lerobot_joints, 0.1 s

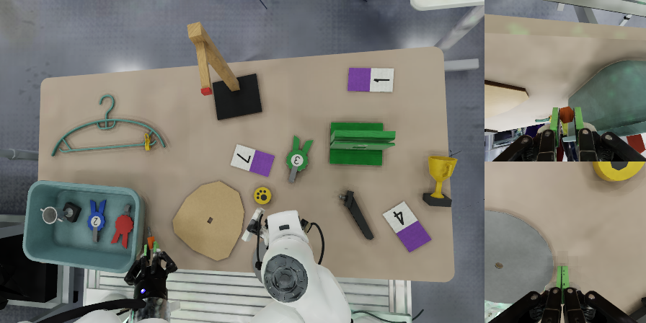R joints 28 -19 7 -157 1 137 -25, 313 -194 29, 1 -1 -100, 87 -49 1, 0. L joints -44 -27 -21 -165 49 127 70, 273 192 61, 63 34 -70, -31 93 18, 20. Camera 467 -210 860, 5 19 -98, 1 -98 -19
{"right_j1.pos": 27.5, "right_j2.pos": -19.4, "right_j3.pos": 7.3, "right_j4.pos": -156.7, "right_j5.pos": 1.1, "right_j6.pos": 136.8, "right_j7.pos": -25.0, "right_grip.pos": 0, "left_j1.pos": -43.8, "left_j2.pos": -27.4, "left_j3.pos": -21.1, "left_j4.pos": -165.3, "left_j5.pos": 48.5, "left_j6.pos": 127.3, "left_j7.pos": 70.4, "left_grip.pos": 23}

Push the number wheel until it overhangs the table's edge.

{"right_j1.pos": 27.5, "right_j2.pos": -19.4, "right_j3.pos": 7.3, "right_j4.pos": -156.7, "right_j5.pos": 1.1, "right_j6.pos": 136.8, "right_j7.pos": -25.0, "right_grip.pos": 0, "left_j1.pos": -43.8, "left_j2.pos": -27.4, "left_j3.pos": -21.1, "left_j4.pos": -165.3, "left_j5.pos": 48.5, "left_j6.pos": 127.3, "left_j7.pos": 70.4, "left_grip.pos": 0}
